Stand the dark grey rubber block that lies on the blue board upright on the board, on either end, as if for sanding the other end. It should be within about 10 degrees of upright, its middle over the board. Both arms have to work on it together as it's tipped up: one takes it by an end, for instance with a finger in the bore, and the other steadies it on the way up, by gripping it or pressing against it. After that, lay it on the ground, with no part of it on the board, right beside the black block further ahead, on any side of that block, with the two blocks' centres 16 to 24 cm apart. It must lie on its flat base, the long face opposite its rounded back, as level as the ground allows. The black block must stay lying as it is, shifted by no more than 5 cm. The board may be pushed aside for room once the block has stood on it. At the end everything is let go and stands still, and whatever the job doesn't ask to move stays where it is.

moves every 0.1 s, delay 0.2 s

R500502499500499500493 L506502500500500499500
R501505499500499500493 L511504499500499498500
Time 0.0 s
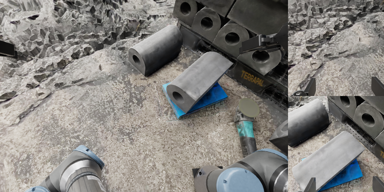C563 R591592333497588548600498509087 L410590319496587549600500507087

R501507499501498500493 L517507499501499497500
R501508498 L520508499501499496500
R501509498501498501500 L522509499501499496500
R501509498 L523509499501499496500
R502509498501498501500 L523509499501499496500
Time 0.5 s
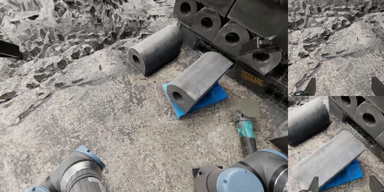C563 R591594333496587548599498510080 L413591319498587549600498508087

R502508498 L522508499501499496500
R502508498501497500494 L522508499501499496500
R501508498501497500494 L522508498501499496500
R501509498501497500494 L522509498501499496500
R501509498 L523509498501499496500
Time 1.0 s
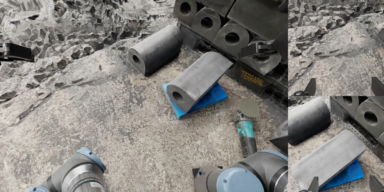C563 R591597332495587549599499512080 L420594319501586550599494509087

R501509498501498501500 L523509499501499496500
R502509498501498501500 L523509499501499496500
R502509498 L523509499501499496500
R502509498501498501500 L522509499501499496500
R501509498501497501493 L522509499501499496500
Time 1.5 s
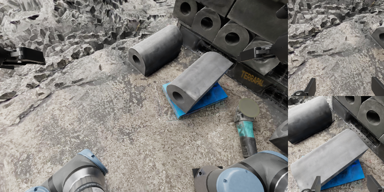C563 R592599331493587550599499515074 L426596318504586551599489510087

R501509498501497500493 L522509499501499496500
R501509498501497500493 L522509499501499496500
R501509498 L523509499501499496500
R501509498501497500500 L523509499501498496500
R501509498 L524509499501498495500
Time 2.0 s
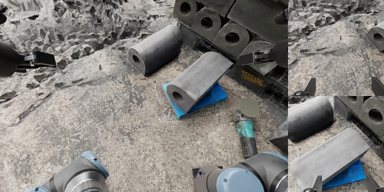C563 R592602331491586550598500517069 L433599318507585552598485511087

R502510498501497501500 L524509499501498495500
R502509499 L522508499501499496500
R502509499501498501492 L522508499502499496500
R501509498501498501492 L522509499502499496500
R501509498501497501492 L522509499502499495500
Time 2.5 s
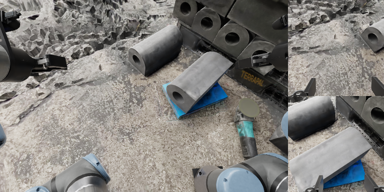C563 R593605330490586551598500520067 L440602318510584553597481512087

R501509498501497501490 L523509499501499495500
R501509498501497500500 L523509499501499495500
R501509498501497500500 L523509498501499495500
R501510498 L523509498501499495500
R501509498501498501500 L522509499501499496500
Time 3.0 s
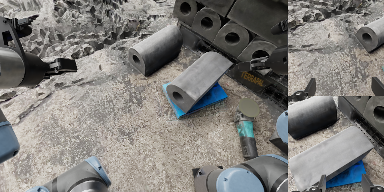C563 R593608330488585551597501523059 L447605317514583554596476513087

R501509498501498501494 L522509499501499496500
R501509498501497501494 L522509499501498496500
R501509498501497501494 L522509499501498496500
R501509498501497500490 L522509499501498495500
R502509499501497500500 L523509499501498495500
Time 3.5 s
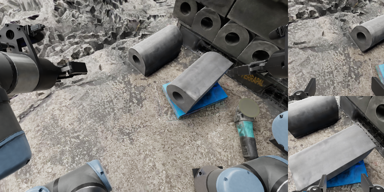C563 R593611329486585551597501525056 L453607317517582555595471514087

R502510499501497500500 L523509499501499495500
R502510499501497501500 L523509499501499495500
R501509498501497501500 L521509499501499496500
R501509498501497501500 L521509499501499495500
R501510498501497501500 L521510499501499495500
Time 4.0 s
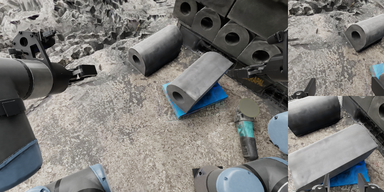C563 R594613329484584552596501528047 L460610317520580557593466515087

R501510499501497500500 L522510499501498495500
R501510499501497500500 L523510499501498495500
R501510499501497500500 L523510499501498495500
R501510499501497501500 L523510499501498495500
R501511498501497501500 L523510499501499495500
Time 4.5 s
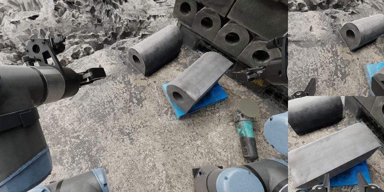C563 R594616328482583552595501531047 L467613316523578558591461516087

R501510498 L521509499501499495500
R501510498501497501487 L521509499501499495500
R501510499501497501487 L521510500501499495500
R501510499501497500487 L522510500501498495500
R501510499501497500490 L523510500501498494500
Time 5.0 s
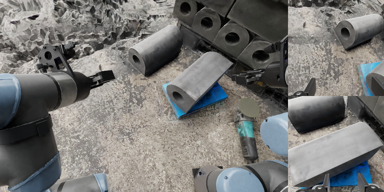C563 R594619328480583552594502534047 L473615316526576559588456517087

R501511499501497500494 L523510500501498494500
R501511499501497501500 L523510499502498494500
R501511499501497501500 L523510499502498494500
R501510499501497501500 L521510499501499495500
R501510499501497501490 L521510499501499495500
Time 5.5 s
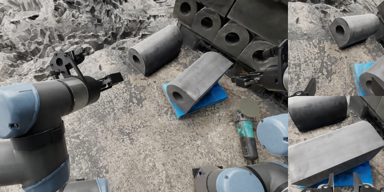C563 R594622327478582553593502537034 L480618316530574561585451518087

R501510499501497501490 L521510500501499495500
R501510498502497501490 L522510500501498494500
R500511498502496500490 L522510500501498494500
R500511498502496500495 L523510500501498494500
R500511499501496500500 L523510499501498494500
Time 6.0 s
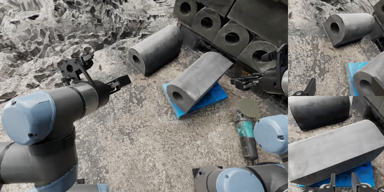C563 R595625327475581553592502540026 L487621316533571562582446518087

R501511499501496501500 L523510499501498494500
R501510499501497501500 L521510499501498494500
R501510499501497501489 L521510500502498494500
R501510499501497501489 L521510500502498494500
R501511499501496501489 L522510500502498494500
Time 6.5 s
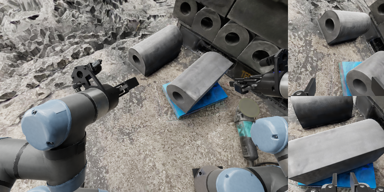C563 R595628326473580553590502544024 L493624316536568564578441519087

R501511499501496501490 L522510500502498494500
R501512499501496501495 L523510500501498494500
R500512499501496500500 L523510500501498493500
R500511499501496500500 L523510500501498493500
R500510499501497500500 L521510500501498494500
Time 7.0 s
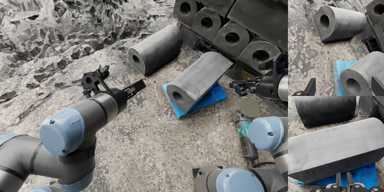C563 R595631326470579553588502547013 L500626316539564566574435519087

R500510499502496501488 L521510500501498493500
R501511499502496501488 L521510500502498493500
R501511499502496501488 L522510500502498493500
R501512499502496501490 L522510500502498493500
R500512499501496501494 L522511500502498493500
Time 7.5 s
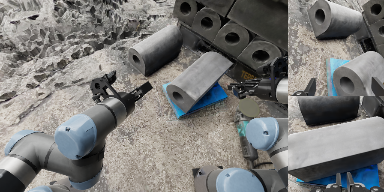C563 R595635326467578553586502550010 L507629316542561568569430520087

R500512499501496501500 L523511500502498492500
R500512499501496501500 L523511500502498492500
R500511499501496501500 L521510500501498493500
R500511499502496501498 L521510500501498493500
R500511499502495501498 L521510501501498492500
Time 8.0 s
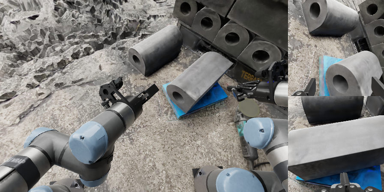C563 R595638325464577553584502554001 L513632316545556570563425520087

R500512499502495501498 L521510501502498492500
R500512500502495501498 L522510501502497491500
R500512500502495501498 L522511501502497491500
R500512500502495501498 L522511501502497491500
R500512500502495501498 L521511501502497492500
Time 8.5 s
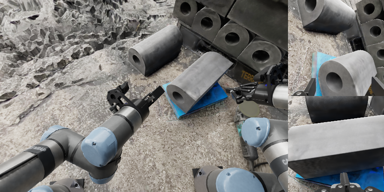C563 R595641325461576552581502558001 L520635317548551572556419520087

R500512499502495501498 L521510501502497491500
R500513500502494501498 L522510502502497491500
R500513500502494501498 L522510502502497490500
R500513500502494501498 L522510503503497490500
R499513500502494501498 L522510503503497489500
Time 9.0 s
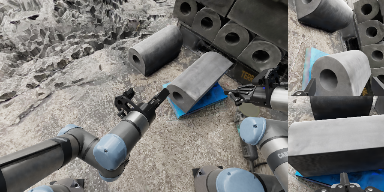C563 R595645325457574552578502562001 L526638317550545574548414520087

R499513500502494501498 L521510503503497490500
R499513500502494501498 L521510503503497489500
R499513500502494501498 L520510503503497489500
R499513500502494501498 L520510503503497489500
R499513500502494501498 L519509503502497489500
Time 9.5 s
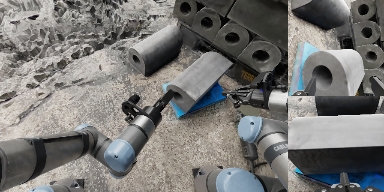C563 R595649325453573550574501567001 L533642318552537577537409519087

R499512500502494501498 L517509503502497489500
R499511501502494501498 L515508503502498490500
R499510501501495501498 L514508503502498492500
R499509501501496501498 L512507504501498494500
R499509501 L511507504501499496500
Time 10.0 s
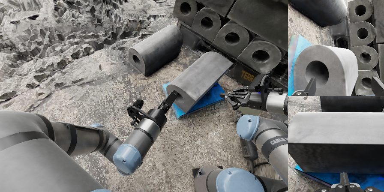C563 R594652325449571549570500572001 L538644319554529579527405517087

R499508501 L510506504501499497500
R499508501 L509506503501499497500
R499507501501499500498 L508505503
R499507501 L507505503
R499506501 L506504503500499498500
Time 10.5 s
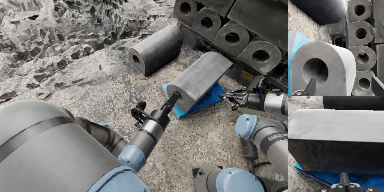C563 R594655325448571548568500574001 L541646320554526580522404516087

R499505501500499500498 L506504503
R499505501 L505503502500499498500
R499504501500498501498 L505503502
R499504501 L505503502
R499504501 L504503502501500498500
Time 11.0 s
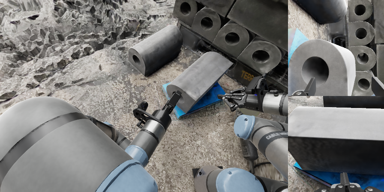C563 R594657326447570548567500574001 L543647320554525581520403516087

R499503501 L504503502
R500503501 L504502501
R500503501 L504502501
R500503501 L504502501
R500503501 L504502501500499499500
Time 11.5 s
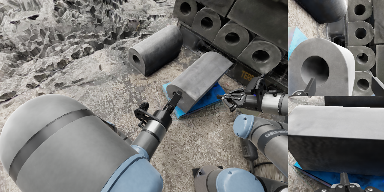C563 R594658326446570547566500575001 L544648321554523581518403516087

R499503501 L503502502
R499503500501499500498 L503503502
R499503500 L503503502500500498500
R499503500 L503502501
R500502500 L502502501
